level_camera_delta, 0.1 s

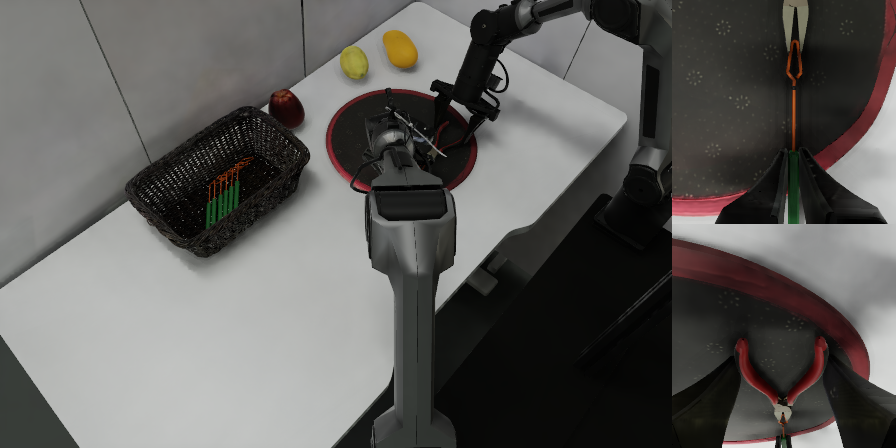R 242 818 766, -20 94 -27, 79 -1 -61, 61. L 129 820 624, 22 95 24, 79 -2 -62, 7. Camera 839, 1 84 55, 100 -1 0

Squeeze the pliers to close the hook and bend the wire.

R500500500500500500486 L504499498501490500493
